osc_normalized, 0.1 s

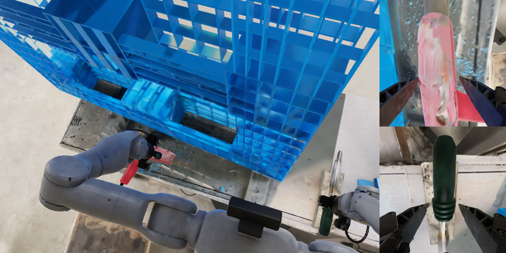R 220 -255 50, 8 17 -98, 5 98 17, 61. L 239 461 30, 21 2 -98, -98 6 -21, 83. Camera -2 12 1179, 32 26 -91, 30 -94 -16

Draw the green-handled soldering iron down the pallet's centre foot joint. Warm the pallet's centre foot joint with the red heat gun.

[0.000, 0.000, 0.000, 0.000, 0.000, 0.000, -0.36, -0.003, -0.005, -0.001, -0.002, 0.003, -0.001, -0.91]
